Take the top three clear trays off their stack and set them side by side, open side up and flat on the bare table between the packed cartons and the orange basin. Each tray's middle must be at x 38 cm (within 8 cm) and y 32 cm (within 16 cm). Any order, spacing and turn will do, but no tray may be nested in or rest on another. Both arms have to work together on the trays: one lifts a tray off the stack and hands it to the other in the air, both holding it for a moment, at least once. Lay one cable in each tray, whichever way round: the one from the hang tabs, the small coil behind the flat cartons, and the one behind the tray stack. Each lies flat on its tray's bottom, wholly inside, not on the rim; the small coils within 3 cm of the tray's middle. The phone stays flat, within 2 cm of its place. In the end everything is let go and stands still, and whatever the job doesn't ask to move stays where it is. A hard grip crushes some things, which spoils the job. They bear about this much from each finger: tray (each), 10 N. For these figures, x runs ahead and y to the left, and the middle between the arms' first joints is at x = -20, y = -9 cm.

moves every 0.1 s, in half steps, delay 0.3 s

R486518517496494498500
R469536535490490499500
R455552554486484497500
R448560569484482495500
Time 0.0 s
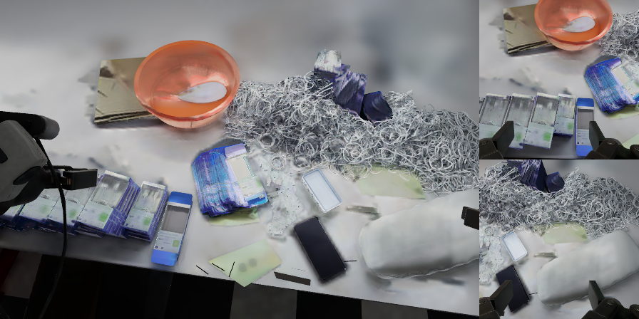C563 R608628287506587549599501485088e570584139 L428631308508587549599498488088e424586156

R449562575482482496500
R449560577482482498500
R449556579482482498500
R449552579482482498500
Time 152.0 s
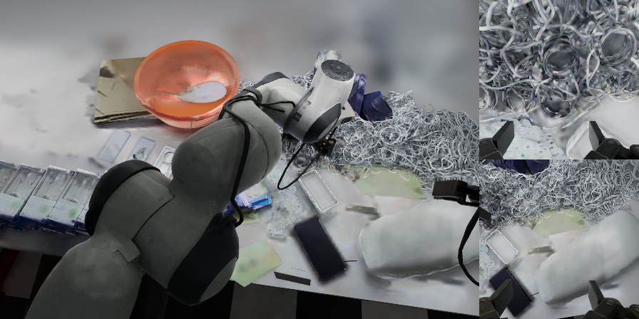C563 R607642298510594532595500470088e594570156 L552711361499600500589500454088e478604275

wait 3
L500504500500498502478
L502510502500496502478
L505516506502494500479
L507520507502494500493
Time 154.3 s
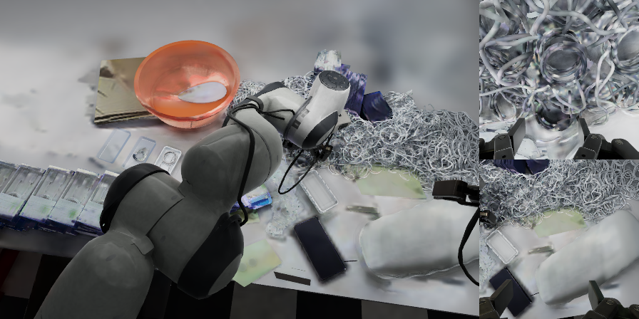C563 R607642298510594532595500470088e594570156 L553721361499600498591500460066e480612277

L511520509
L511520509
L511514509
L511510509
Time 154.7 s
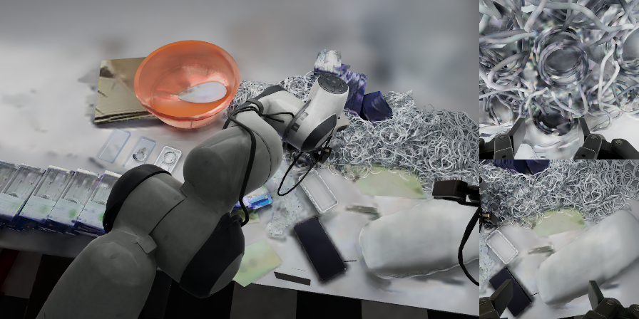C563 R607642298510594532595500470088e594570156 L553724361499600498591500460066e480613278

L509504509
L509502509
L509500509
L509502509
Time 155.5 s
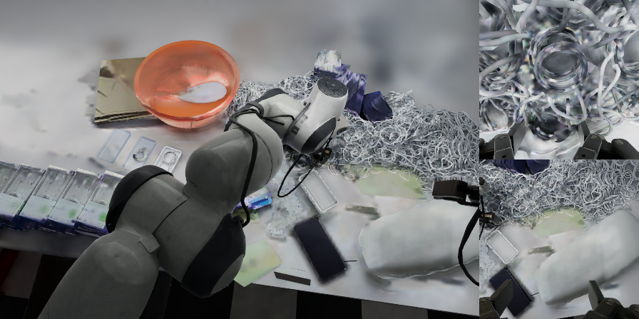C563 R607642298510594532595500470088e594570156 L554726361500600499592500460066e480614278

hold
hold
hold
hold
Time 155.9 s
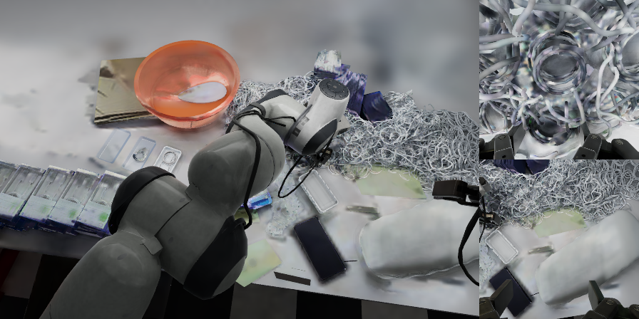C563 R607642298510594532595500470088e594570156 L554726362499600500592501460066e481615277

hold
L500500500498498498461
L500500500498498498461
L500500500498498498461
L500500498498498498476
L500502498498498500478
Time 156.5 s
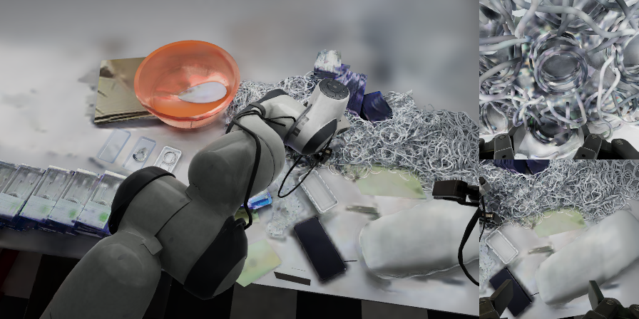C563 R607642298510594532595500470088e594570156 L554726362499600500592501460058e481615277

L500500498498500500478
L500500498498500500478
hold
hold
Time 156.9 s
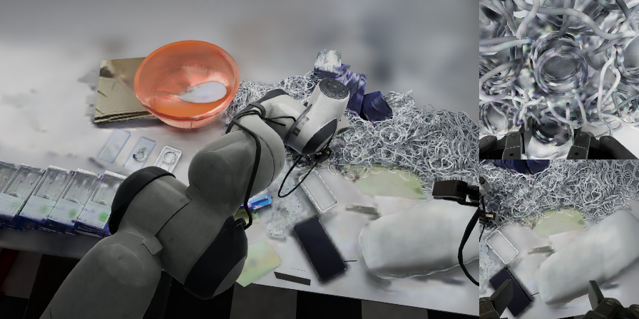C563 R607642298510594532595500470088e594570156 L554726362499600501592501460048e481615278

hold
hold
L495488494
L491478493
L485458491
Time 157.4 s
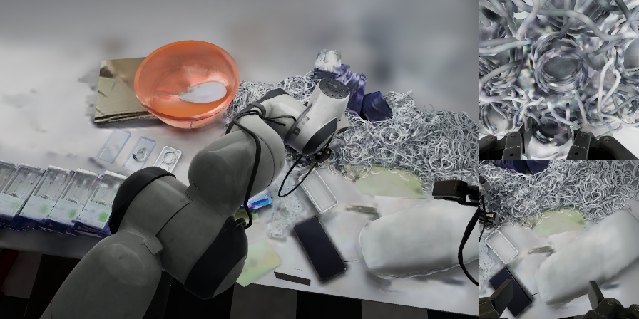C563 R607642298510594532595500470088e594570156 L554726363499600500592501461048e481615278

L481438488
L476418482
L472406474
L473426470
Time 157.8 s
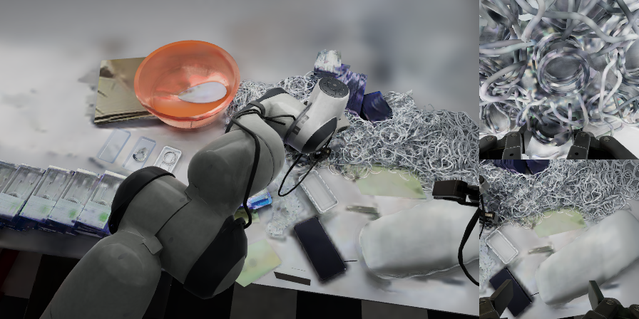C563 R607642298510594532595500470088e594570156 L554725363499600500592501461048e481614278

L477452470
L482476474
L484492477
L488496481
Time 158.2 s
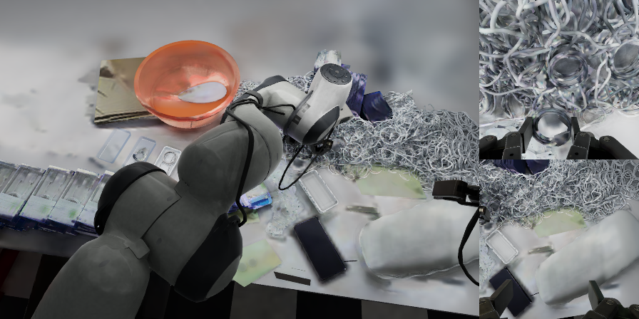C563 R607642298510594532595500470088e594570156 L552714363499600501592501461048e479608276

L490494483
L491492485
L493492489
L495498492
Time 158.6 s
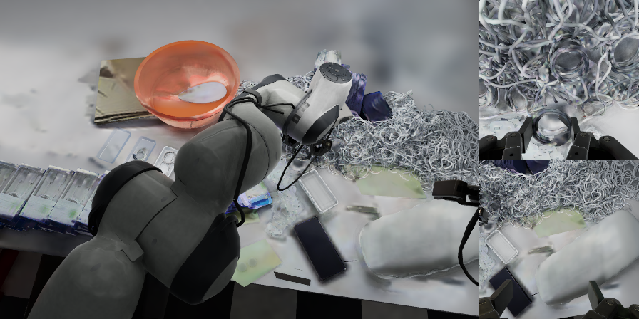C563 R607642298510594532595500470088e594570156 L551714362498600500592501461048e478605275

L498502496
L500506500
L502506502
L502504504
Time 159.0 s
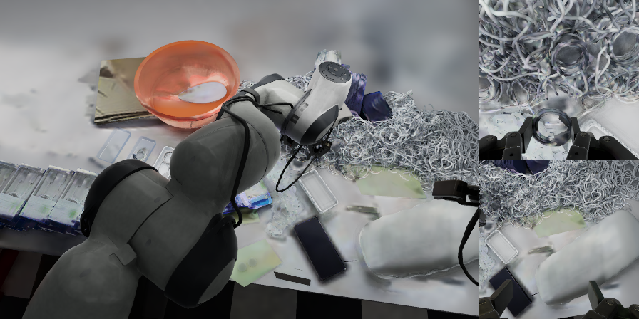C563 R607642298510594532595500470088e594570156 L550712360499600500592501461048e477603274

L504502504
L504502504
L504502504
L504502504
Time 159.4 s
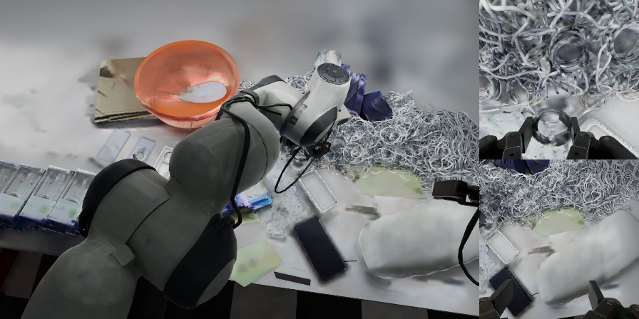C563 R607642298510594532595500470088e594570156 L550712360499600500592501460048e477602274

L504502504
L504502504
L504502504
L504502504
L504502504
L504502504
L502502502
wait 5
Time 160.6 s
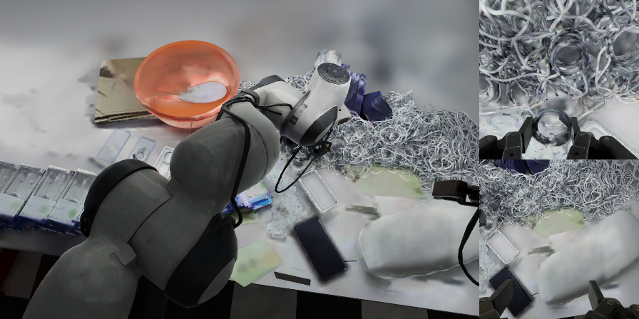C563 R607642298510594532595500470088e594570156 L550713360499600500592501460048e477602275

L474484496500494500490
L449468493500488500490
L423458489500484500490
L400450483500480500490
L390448478500478502490
L383454475500476502490
L381464473502476502490
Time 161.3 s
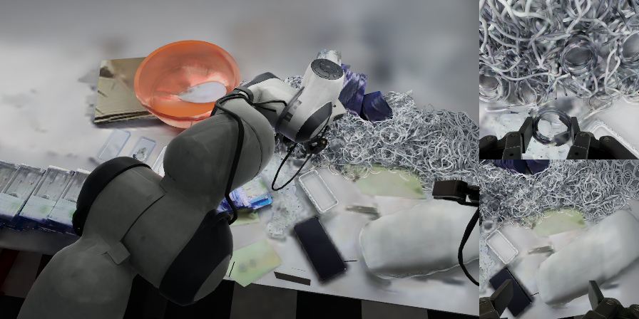C563 R607642298510594532595500470088e594570156 L546710362500600499593500463048e475600275

L381472473502476502490
L405482473502480502490
L405486475502482502490
L402488479502480502490
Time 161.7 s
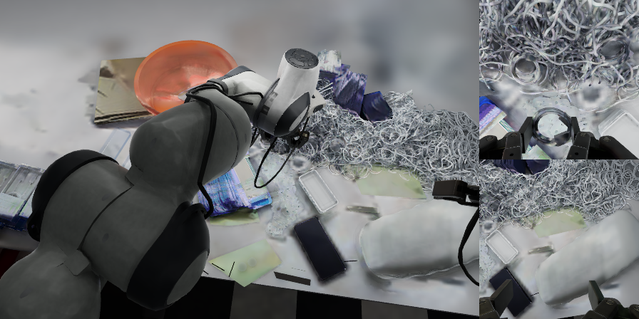C563 R607642298510594532595500470088e594570156 L532705362500600499596499471048e468590272

L392490482502480502490
L408490482502482502490
L406488483502482502490
L404488481502480502490
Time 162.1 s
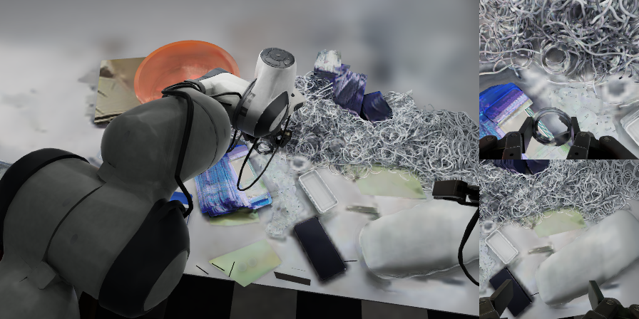C563 R607642298510594532595500470088e594570156 L520704361500600499598500478048e463584270

L396488481502478502490
L412488482502482500490
L408488480502482500490
L404488481502482500490
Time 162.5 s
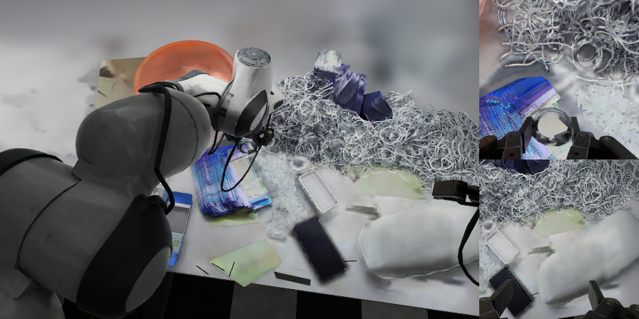C563 R607642298510594532595500470088e594570156 L508704362500600499599500485048e459581269

L396488481502480500490
L412488482502484500490
L410488482502484500490
L408488480502484500490
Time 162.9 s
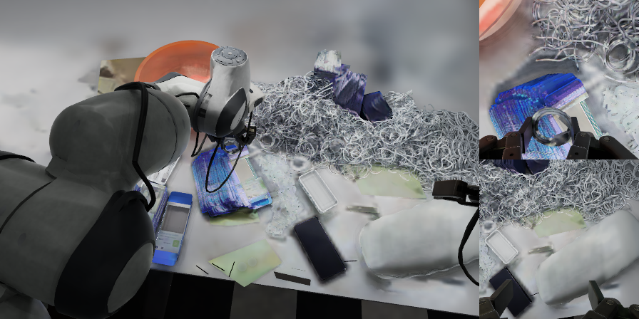C563 R607642298510594532595500470088e594570156 L496704362500600498600500492048e455578267

L398490481502482500490
L414490482504486500490
L412490482504486500490
L410488482502486500490
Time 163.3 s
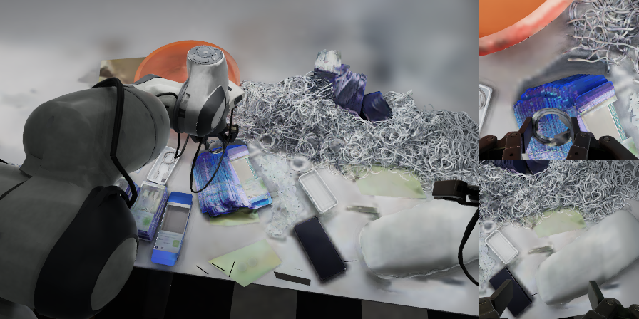C563 R607642298510594532595500470088e594570156 L484704363499600498600501500048e451575266

L400490483502484500490
L416488484502486500490
L414490486502486498490
L413492488502486498490
